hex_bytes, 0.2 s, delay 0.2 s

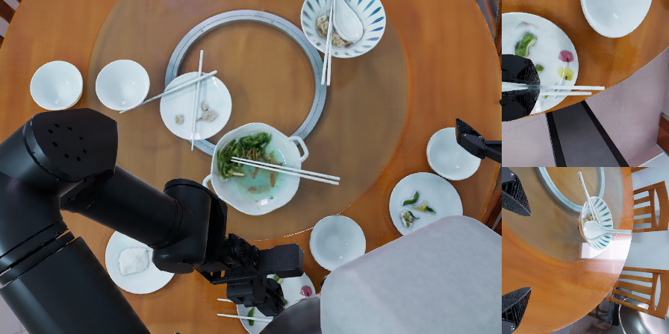R 431 787 272, -32 58 75, 92 0 39, 92. L 60 916 -107, 48 76 -43, -11 -44 -89, 4. Camera 1002, 0 98 20, 100 0 0

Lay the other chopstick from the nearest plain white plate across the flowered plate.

8008008008008008000007DF80083F800800800FFF
